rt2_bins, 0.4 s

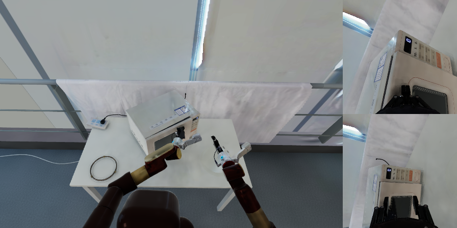R 528 -311 299, 91 9 -41, -35 -38 -86, 49. L 679 -135 232, 92 -28 -26, -36 -39 -85, 0. Camera -52 -39 1168, 68 -1 -74, 0 -100 2

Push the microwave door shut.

0 128 128 128 128 128 128 75 129 129 128 128 128 127 255
